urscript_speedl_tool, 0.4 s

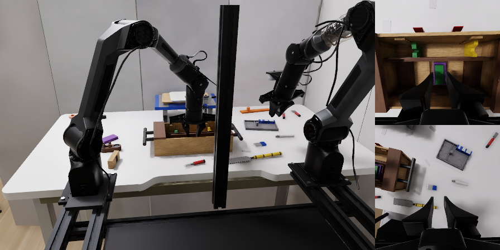R 298 344 886, -12 94 31, 93 0 37, 22. L 18 428 886, -3 97 24, 99 0 12, 27. Camera 475, 0 40 92, 100 0 0

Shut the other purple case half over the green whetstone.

speedl(in_tool([0.000, 0.000, 0.000, 0.00, 0.00, 0.00]), a=5) # right
rq_move(198) # right
speedl(in_tool([0.006, 0.000, -0.025, 0.00, 0.00, 0.00]), a=5) # left
rq_move(187) # left
